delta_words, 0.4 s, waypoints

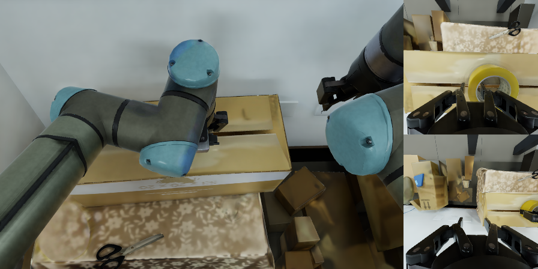R 271 526 400, -3 97 26, -100 0 -8, 60. L -16 662 419, -2 97 23, -100 0 -9, 43. Camera 905, 0 85 53, 100 0 0

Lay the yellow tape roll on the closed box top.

R right 0 tipaway 0 open 1 L left 1 up 29 near 3 open 3
